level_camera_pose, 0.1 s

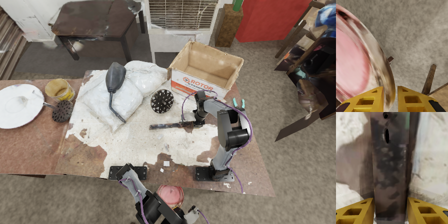R 162 892 381, -18 98 -3, -10 1 99, 29. L 41 954 -89, -22 87 45, 38 50 -78, 9. Camera 950, 0 89 46, 100 0 0
R540723345482598497490501599029 L510739228478587545538550422009

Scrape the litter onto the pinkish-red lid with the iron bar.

R540723345481598497490501599000 L510738228477586545538551423000
